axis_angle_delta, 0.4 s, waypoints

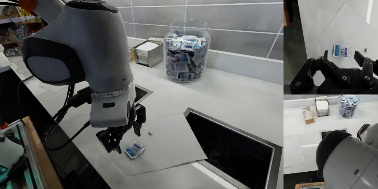R 335 -351 49, -1 1 -100, 100 1 -1, 71. Camera 224 -575 404, 51 61 -61, 71 -70 -11

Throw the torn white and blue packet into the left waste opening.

position: 0.7 -0.8 -0.5; rotation: -0.61 -0.21 -0.77 0.7; gripper: 7.1
